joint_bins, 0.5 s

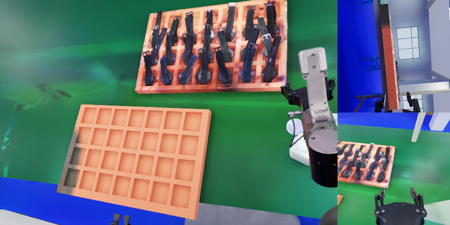R joints -7 18 0 -125 24 60 -8, 470 -235 179, 82 10 -57, 13 -99 2, 71. L joints 65 4 0 -86 -98 -5 -66, 100 272 28, 100 9 -4, 4 -6 100, 60. Camera 147 -204 863, 31 39 -87, 14 -92 -36

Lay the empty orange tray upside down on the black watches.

128 128 128 128 128 128 128 255 117 135 138 143 113 131 117 216
